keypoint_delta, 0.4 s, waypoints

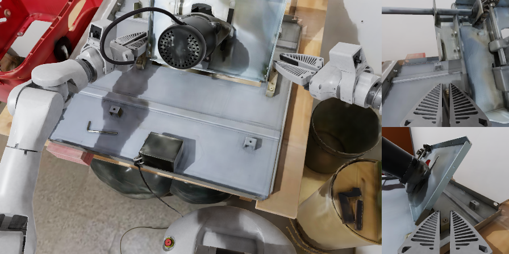R 182 637 492, -64 36 68, 73 1 69, 21. L -189 643 610, 45 44 78, 86 1 -51, 14. Camera 827, -8 90 44, 100 9 0

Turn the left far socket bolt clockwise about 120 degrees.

R500500500497500497503500503 L501508498505502496497502501
